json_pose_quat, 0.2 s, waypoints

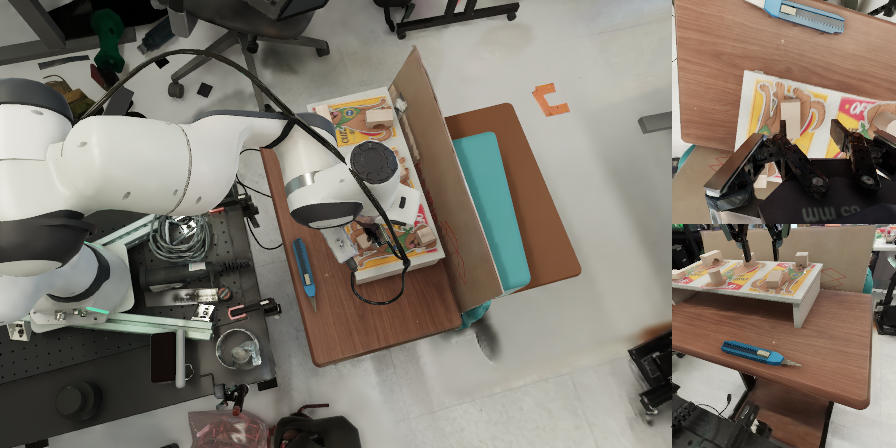R 593 -25 145, 3 3 -100, -29 96 2, 57. Camera 459 -324 1159, 7 30 -95, 98 -21 1
{"arm": {"position": [0.593, -0.025, 0.145], "rotation": [0.015, -0.147, 0.989, 0.012], "gripper": 0.057}}

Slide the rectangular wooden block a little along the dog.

{"arm": {"position": [0.612, -0.041, 0.131], "rotation": [0.000, -0.169, 0.986, 0.002]}}
